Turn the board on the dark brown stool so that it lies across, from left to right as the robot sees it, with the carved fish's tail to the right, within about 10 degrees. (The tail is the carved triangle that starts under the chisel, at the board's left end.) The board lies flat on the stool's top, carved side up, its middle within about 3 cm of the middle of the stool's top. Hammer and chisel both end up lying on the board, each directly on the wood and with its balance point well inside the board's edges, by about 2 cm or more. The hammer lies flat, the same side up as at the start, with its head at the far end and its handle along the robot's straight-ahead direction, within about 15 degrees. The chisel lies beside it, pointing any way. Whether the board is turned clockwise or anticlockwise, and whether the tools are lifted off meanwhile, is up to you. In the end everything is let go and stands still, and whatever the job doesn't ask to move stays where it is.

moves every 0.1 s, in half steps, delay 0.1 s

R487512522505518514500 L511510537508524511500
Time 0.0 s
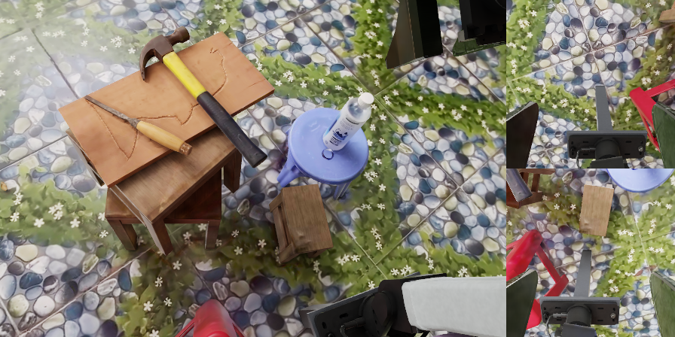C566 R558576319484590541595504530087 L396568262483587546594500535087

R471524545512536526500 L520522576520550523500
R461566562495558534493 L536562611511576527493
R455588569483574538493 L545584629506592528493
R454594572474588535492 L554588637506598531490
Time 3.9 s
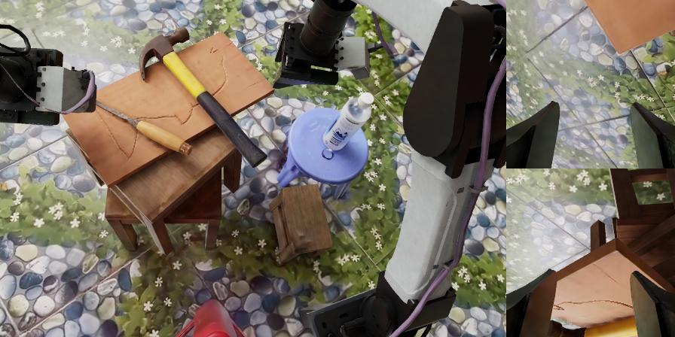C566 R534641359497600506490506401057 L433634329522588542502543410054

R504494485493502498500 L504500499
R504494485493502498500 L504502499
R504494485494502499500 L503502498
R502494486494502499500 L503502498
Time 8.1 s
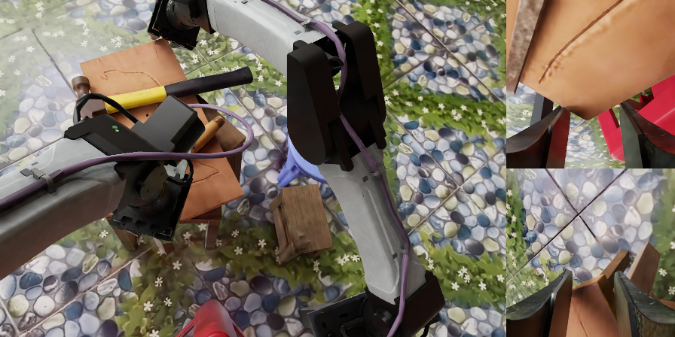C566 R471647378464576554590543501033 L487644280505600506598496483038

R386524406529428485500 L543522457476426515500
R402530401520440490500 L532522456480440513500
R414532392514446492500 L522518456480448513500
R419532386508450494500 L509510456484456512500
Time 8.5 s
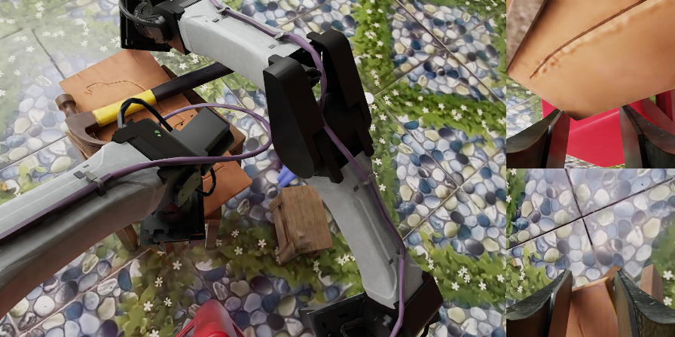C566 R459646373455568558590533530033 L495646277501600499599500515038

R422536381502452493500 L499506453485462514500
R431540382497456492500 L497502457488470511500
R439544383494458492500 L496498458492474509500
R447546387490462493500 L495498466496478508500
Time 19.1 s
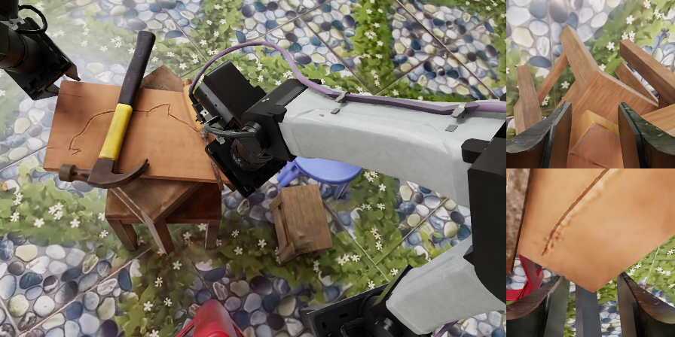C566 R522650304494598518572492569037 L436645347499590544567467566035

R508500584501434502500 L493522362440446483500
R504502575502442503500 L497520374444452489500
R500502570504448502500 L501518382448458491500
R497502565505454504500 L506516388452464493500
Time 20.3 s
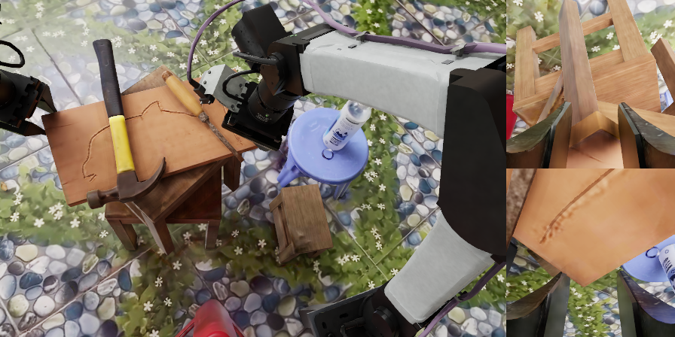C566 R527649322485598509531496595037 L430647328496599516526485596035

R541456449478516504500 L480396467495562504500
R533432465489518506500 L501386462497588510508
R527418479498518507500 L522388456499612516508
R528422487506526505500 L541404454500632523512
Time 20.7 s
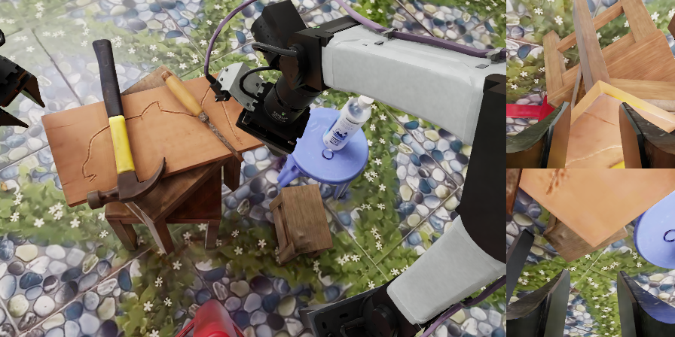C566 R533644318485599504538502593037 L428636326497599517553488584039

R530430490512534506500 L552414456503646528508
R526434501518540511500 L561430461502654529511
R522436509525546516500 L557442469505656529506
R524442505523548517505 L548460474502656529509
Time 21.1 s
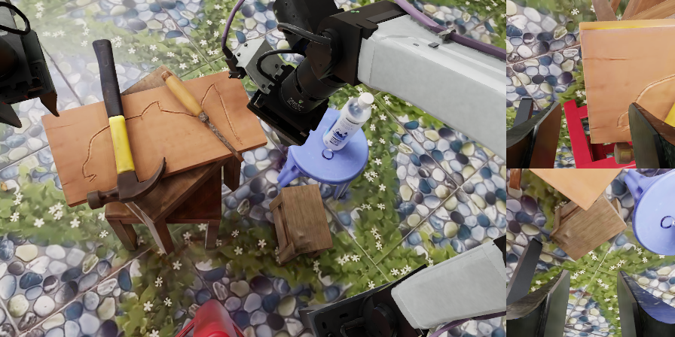C566 R534633318480597514551498586037 L439628321498598518595496531053

R522444503522548519505 L541478471497656530506
R518444507523548520505 L544480485503656530509
R517444510524550522500 L549480498510656530506
R517442510524550525500 L549476498512656529509
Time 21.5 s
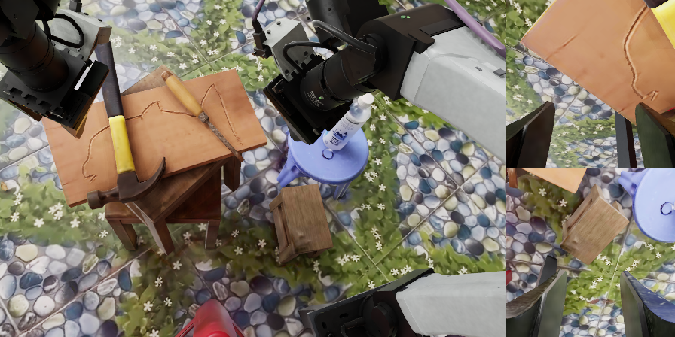C566 R536624318477594527568495573042 L450627316501599517590506457063

R518442511525548526500 L550470503515656526506
R518440511523548527500 L553468507517656525509
R517440512525548529500 L554468509515656524506
R517440512525546529505 L559472508515656524508
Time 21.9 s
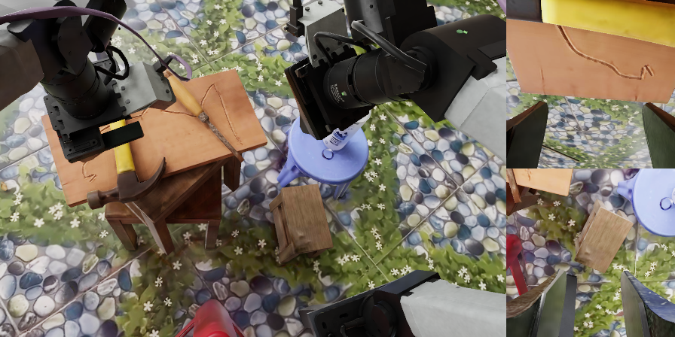C566 R538615318475588541583498556043 L459628310503599515534513407074

R517440512526546531505 L560476507515656524505
R515442514524544532505 L556482505516648521500
R514442515524542532500 L555484506516640518500
R512454516522532526500 L542484509515610514500
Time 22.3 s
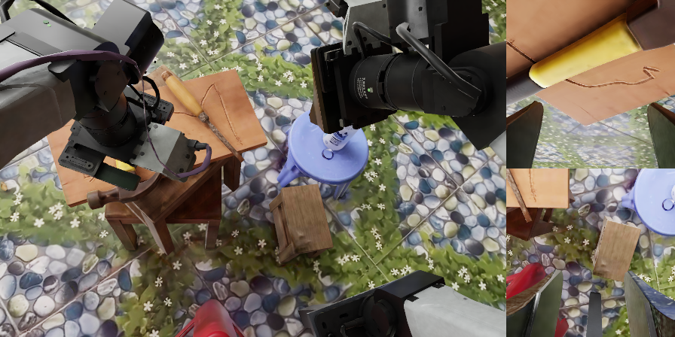C566 R540606318474581553592505538048 L467628306505599513462514409080

R509464516517524520500 L533482510514582509500
R506476518515516514500 L521480512512552506500
R504484519512512509500 L513478510511530502500
R500490517509506506500 L505482506506516501500
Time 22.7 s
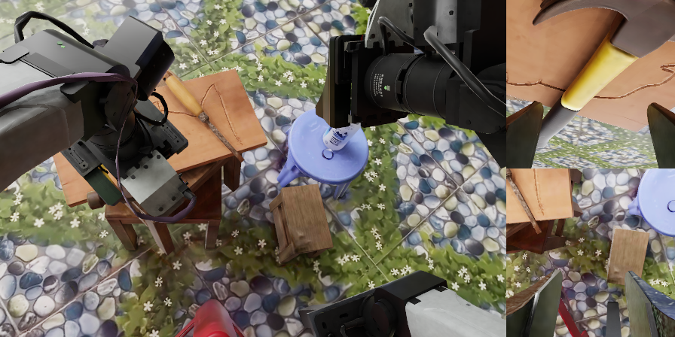C566 R541602318473577558595511529049 L470629306506599512430513430080

R495492514508502504500 L500490500503506500500
R496492515508500504500 L500490500
R498492514508502504500 L500490500
R498492514508502504500 L502488499
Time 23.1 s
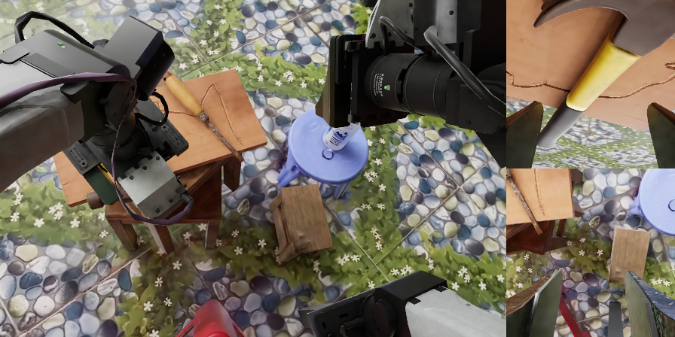C566 R541602318473577558595512528049 L470629306506599512428513432080

R498492514508502504500 L502488499
R498492514508502504500 L500490500
R498492514508502504500 L500488500
R498492514508502504500 L500488500
R497494512507502502500 L502488499
R499496508 L502488499
R499498506 L500490500
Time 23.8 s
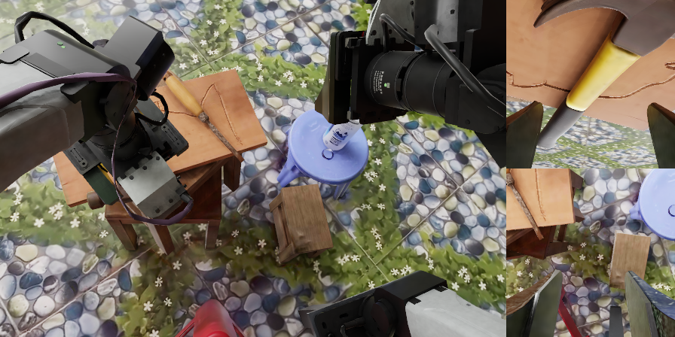C566 R540602319473575560595512528049 L470629306506599512428513432080

L500488500
L500488500
L502488499
L502490499
L498516497496502501500
L491542494488500501500
L494556502488500501500
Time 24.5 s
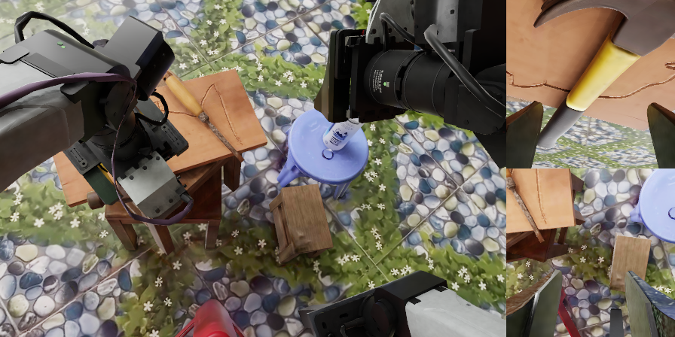C566 R540602320472575561595512528049 L470629306506599512428513432080

L499570508488502501500
L498574507488502501500
L498566507492502499500
L499552508496502498495
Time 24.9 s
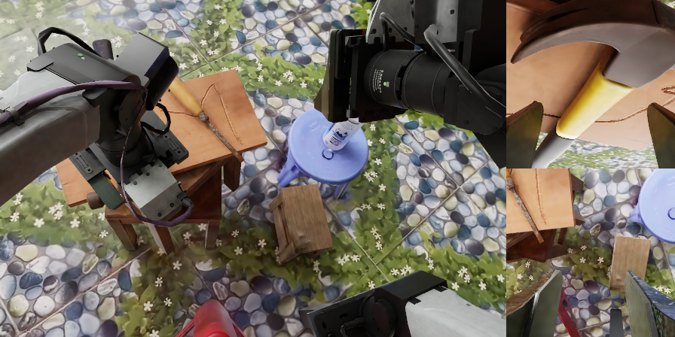C566 R540602320473575561595512528049 L470637306504600506427507432080

L499550506494502499495
L499554498492502499492
L496560495490500500495
L496554495490500500493
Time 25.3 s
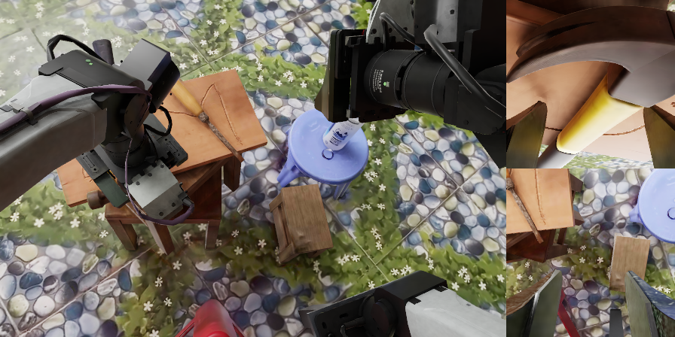C566 R540602320473575561595512528049 L470641307504600506427507432073

L498556497492500499495
L498556497492500499495
L499558498492500499500
L499558496490500500460
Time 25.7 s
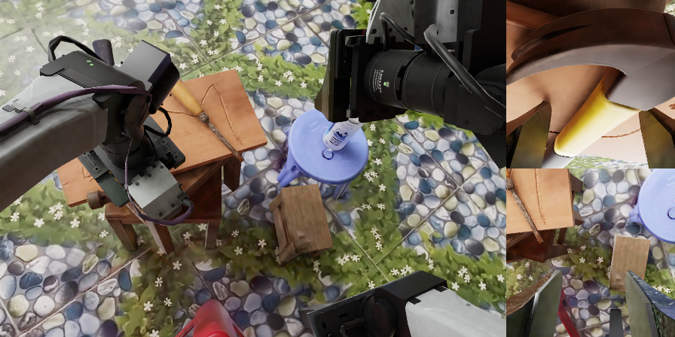C566 R540602320473575561595512528049 L470641306503600506427506432067

L499558496490502500460
L499530496492500499460
L504504495494498499464
L505504496495496496471
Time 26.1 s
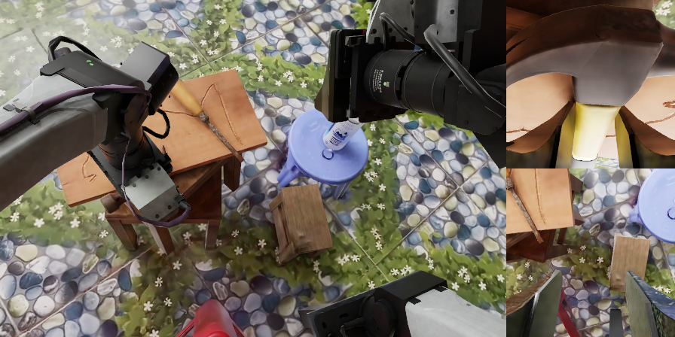C566 R540602320473575561595512528049 L468641306501600504426503433028

L507504500495498496474
L507506500495498496474
L507504500496498495474
L507506500
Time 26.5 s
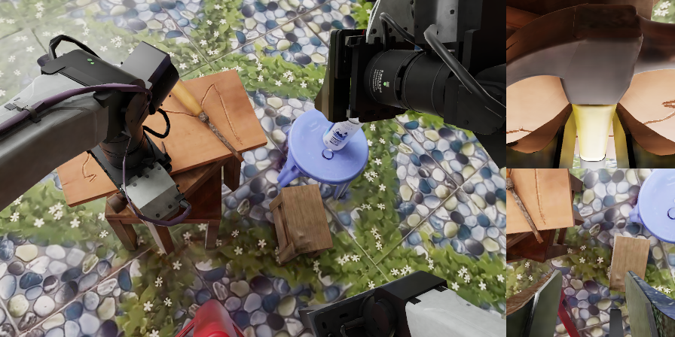C566 R540602320473575561595512528049 L468641306501600504426503432027

L507506500
L507506500
L507506500
L507506500
L507506500
L507504500
L506504498
L504504499
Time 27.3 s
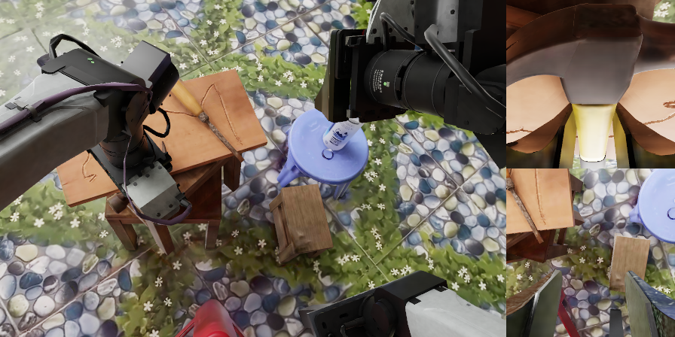C566 R540602320473574561595512528049 L469641306501600503427503432027

L504504499
L504482489499498496490
L504458482501496492490
L505426486508492491490
L503394490513486490490
L500376490517470490490
L495362494521456492490
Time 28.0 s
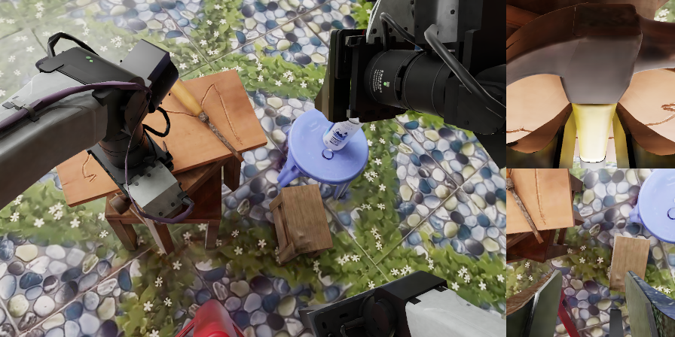C566 R540602320473574561595512528049 L469641305504600502430504429027

L488378501519428496490
L483400508518402497490
L479414508515376496490
L476434501509360496490
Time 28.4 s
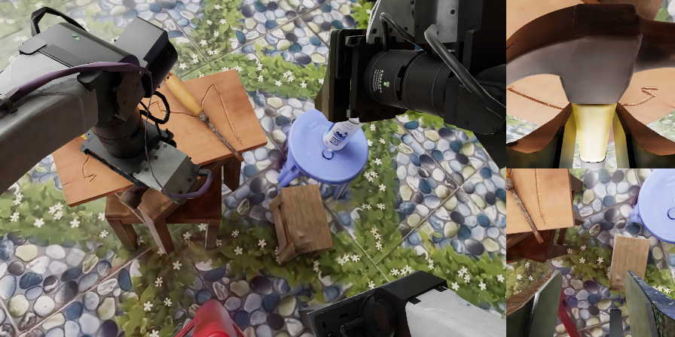C566 R540602320473574561595512528049 L470631305506600506457508410027

L473456498502350493490
L471470495497344492490
L473472498497342490490
L480468503499342486490
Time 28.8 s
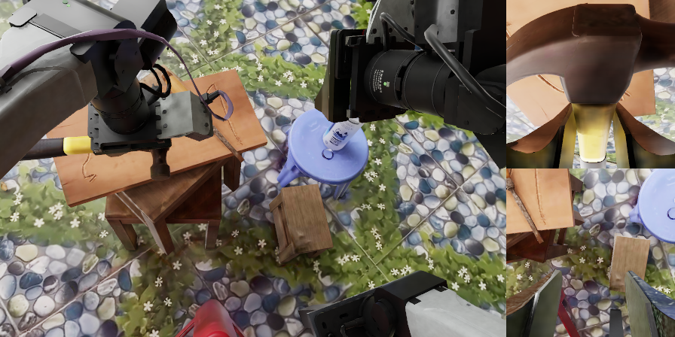C566 R540602320473574561595512528049 L471628307506599510526508404027

L489466508502342483490
L495468514503342480490
L501462527508344474490
L503454538511344469490
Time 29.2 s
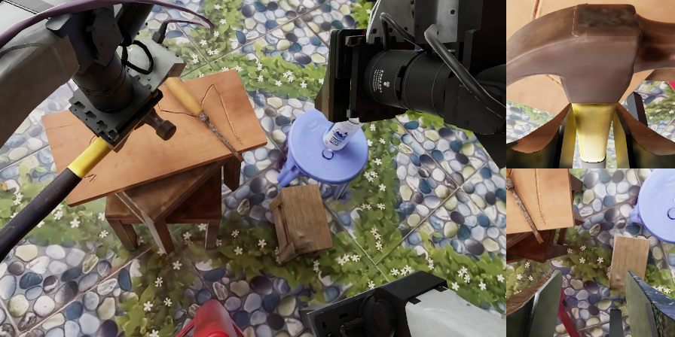C566 R540602320473574561595512528049 L469628311505599512585502448027

L504458542513352470490
L504464542513358470490
L503474533510384477490
L502470526511406482490
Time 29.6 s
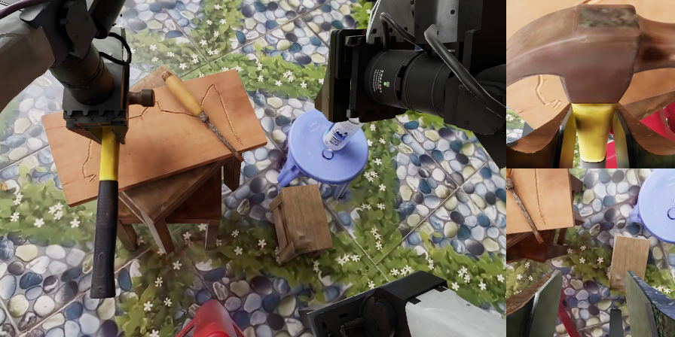C566 R540602320473574561595512528049 L467632315504599512599494516027

L502476526512436489490
L501496524509460496490
L501494524510476497490
L498504521508486501490
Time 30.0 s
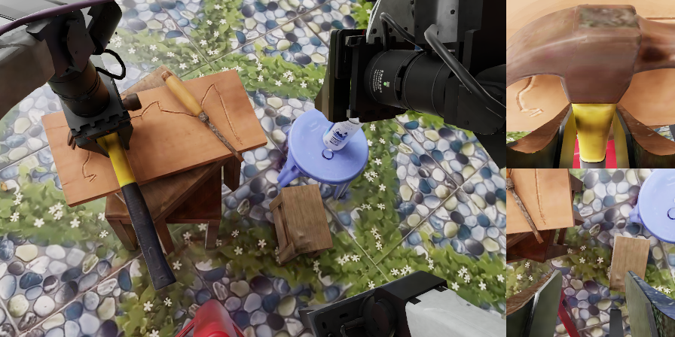C566 R540602320473574561595512528049 L466637315503600508589494545027

L496514518507492502490
L494524515504494505490
L492520516504496505490
L493514518505496504490
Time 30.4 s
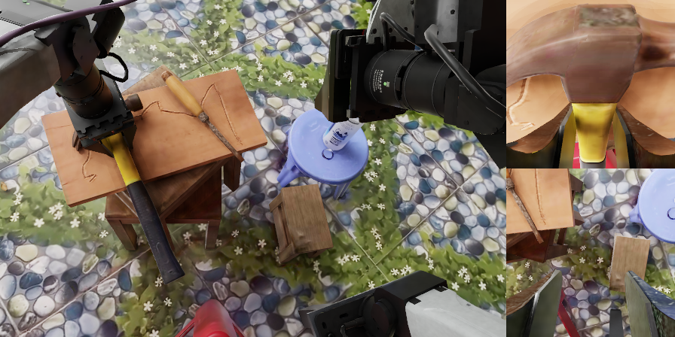C566 R540602320473574561595512528049 L466640316503600508587493548027

L493514520506496505490
L493514520506496505490
L492514519506496505532
L493514518506496505532
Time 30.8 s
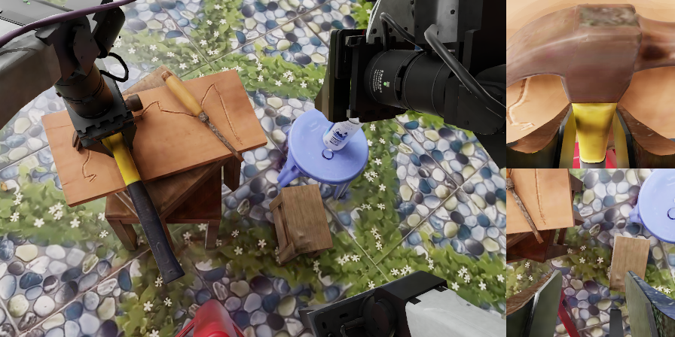C566 R540602320473574561595512528049 L466640316503600508587494548028

L493514518506496505527
L490514513505498506500
L489508506502498506500
L489504498500500507500
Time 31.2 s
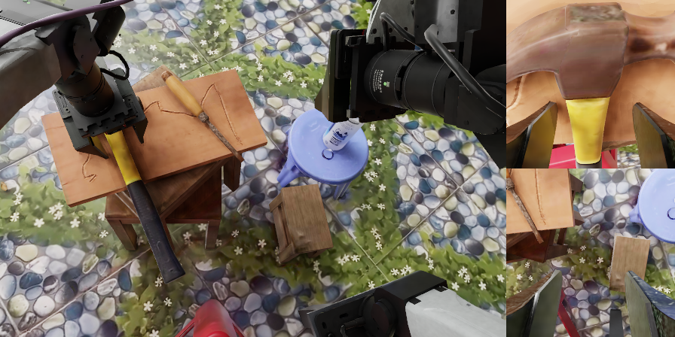C566 R540602320473574561595512528049 L467640317504599509587492548058

L489504498500500507500
L487504500502500509500
L487504500502500509500
L487504500502500509500
L490504500500500507500
L490504500500500507500
L490504500500500507500
L490504500500500507500
L490504500500500507500
L490504500500500507500
L490504500500500507500
L492504499500500507500
L493502498
L494502499
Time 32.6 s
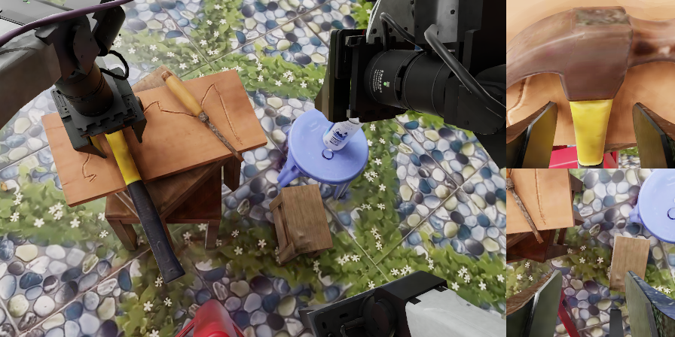C566 R540602320473574561595512528049 L466640317503600510587493549058

L496502498
L496502498
hold
L498502497
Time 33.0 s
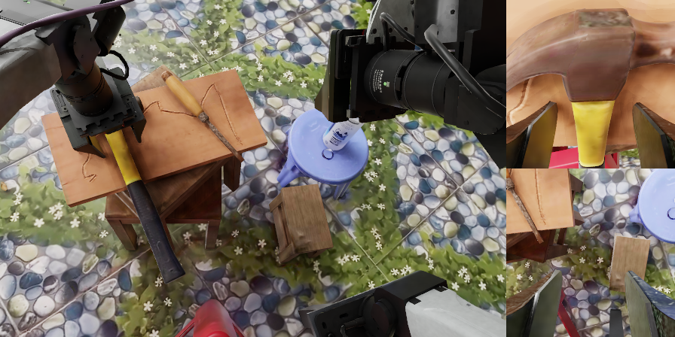C566 R540602320473574561595512528049 L466640318502600510587494549058

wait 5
L497474492502502499500
L494448489504502499500
L500420507518506494500
L508392524533510487500
L510362533555520483500
L509348541571528481500
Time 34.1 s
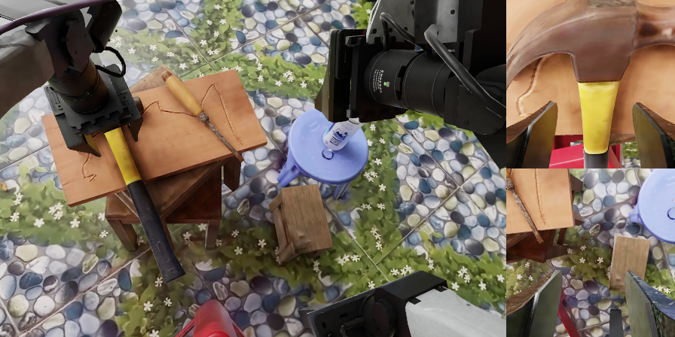C566 R540602320473574561595512528049 L465635317501599513588493547058

L504334535585538483500
L503324538596544488500
L498326524598546494500
L496326518598546496500
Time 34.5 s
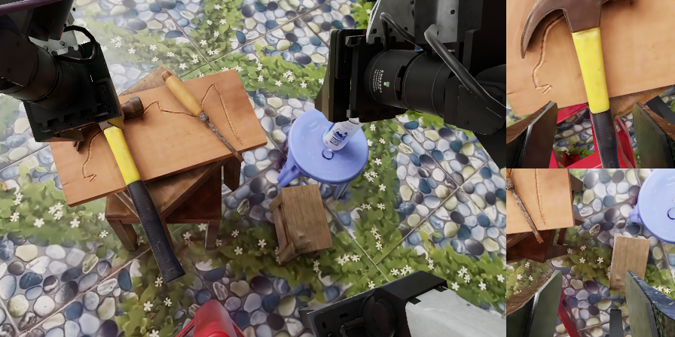C566 R540602320473574561595512528049 L464616313508591541593478529058

L496360515579538498500
L500390513560530500500
L504424522542520499500
L506450521529514495500
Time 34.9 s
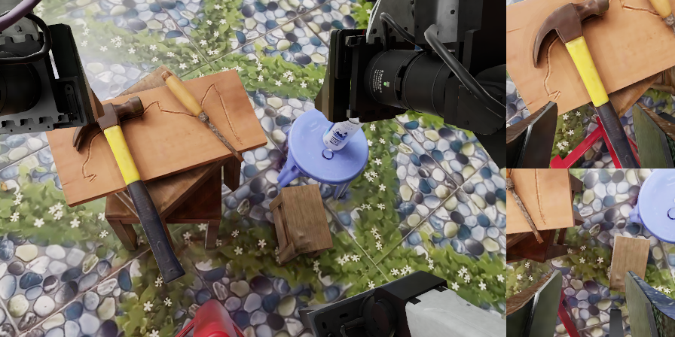C566 R540602320473574561595512528049 L462601309514576563597475507058

L508466517519510496500
L507474512514506495500
L508472514514506495500
L508470514514506495500
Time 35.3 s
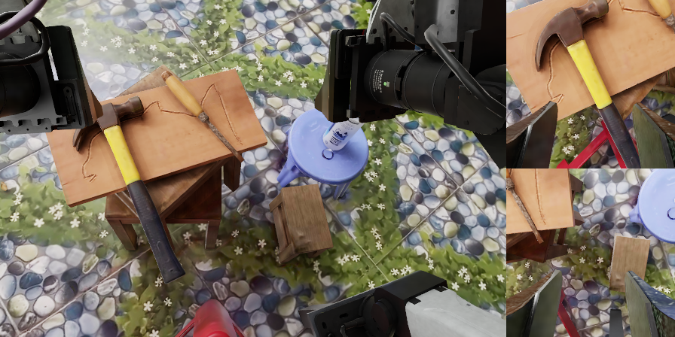C566 R540602320473574561595512528049 L461601310515575565597477505058

L508470514514506495500
L508470514514506495500
L508470514514506495500
L508470514514506495500
L508470514512506493500
L507472512512504493500
L506474508511502494500
L506476505508502494500
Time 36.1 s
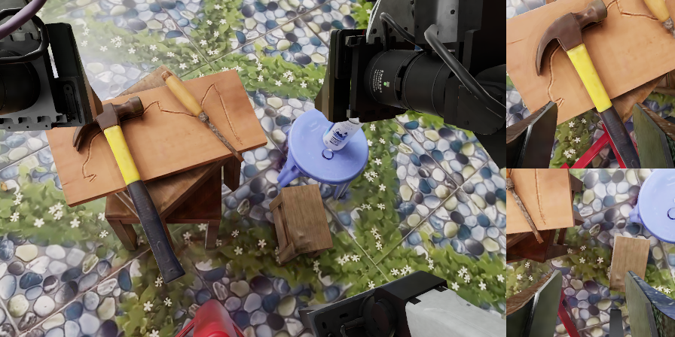C566 R540602320473574561595512528049 L462600310515574566597477504058

L505478504508502494500
L505478504508502494500
L505478504508502494500
L505480504506502495500
L504480502506502495500
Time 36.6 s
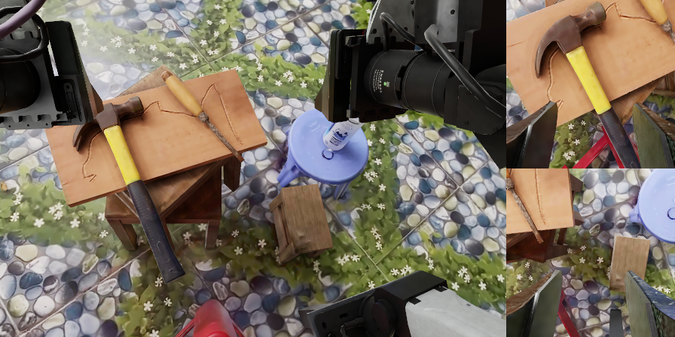C566 R540602320473574561595512528049 L462600311515573566597477504058

L504480502506502495500
L504480502506502495500
L504480502506502495500
L504480502506502495500
L504480502506502495500
L504484502505502496500
L504492502
hold
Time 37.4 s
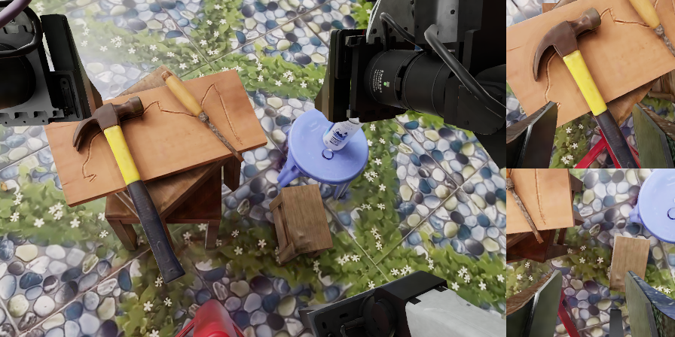C566 R540602320473574561595512528049 L462597311517571568597475502058

hold
hold
hold
hold
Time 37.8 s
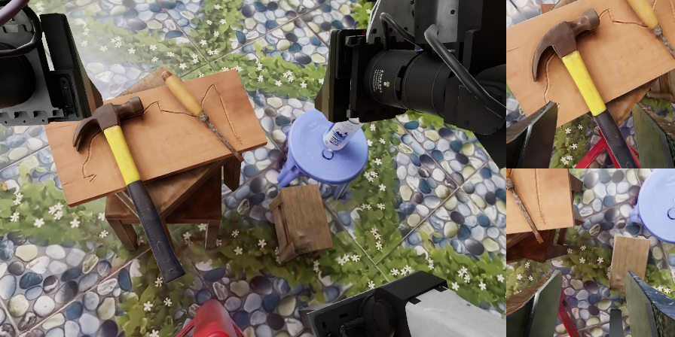C566 R540602320473574561595512528049 L462597311517571569597475502058

hold
hold
hold
hold
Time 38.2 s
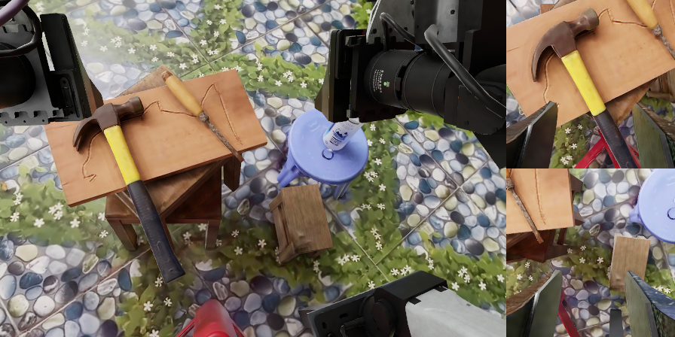C566 R540602320473574561595512528049 L462597311517571569597475502058

hold
hold
hold
hold
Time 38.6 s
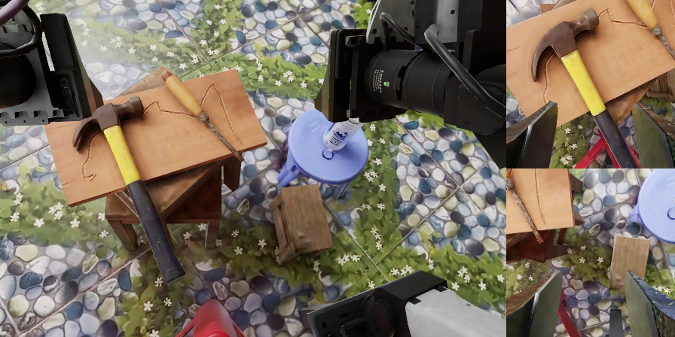C566 R540602320473574561595512528049 L462597311517571569597475502058

done
